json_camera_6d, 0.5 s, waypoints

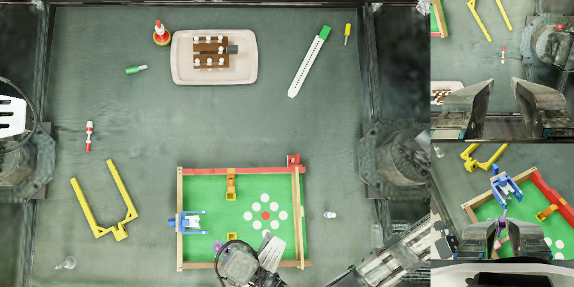R 23 219 708, -60 -23 77, 52 -84 15, 10. L -307 -20 527, -1 18 98, -100 0 -1, 22. Camera 858, 2 -18 -98
{"right": {"position": [0.023, 0.219, 0.708], "rotation": [-0.609, -0.492, -0.622, 0.521, -0.839, 0.154], "gripper": 0.010}, "left": {"position": [-0.307, -0.020, 0.527], "rotation": [0.004, 0.983, -0.182, -1.000, 0.002, -0.012], "gripper": 0.022}}

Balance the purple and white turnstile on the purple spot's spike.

{"right": {"position": [0.009, 0.230, 0.724], "rotation": [-0.608, -0.466, -0.643, 0.485, -0.859, 0.164], "gripper": 0.000}, "left": {"position": [-0.307, -0.020, 0.527], "rotation": [0.002, 0.983, -0.181, -1.000, 0.000, -0.012], "gripper": 0.022}}
